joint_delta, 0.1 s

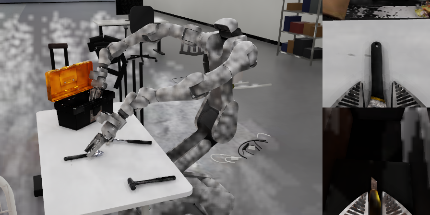R joints 27 -74 -151 -54 70 -6 53, 280 -584 73, 41 27 -87, 55 -83 0, 17. L joints 17 10 92 -63 -104 16 48, 478 -62 24, 70 -11 -70, -15 -99 0, 44. Base. Camera 906 1473 824, -45 -83 -34, -88 48 0

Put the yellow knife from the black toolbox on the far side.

R558484482475462469508483 L485524490453483507527501 B500500500
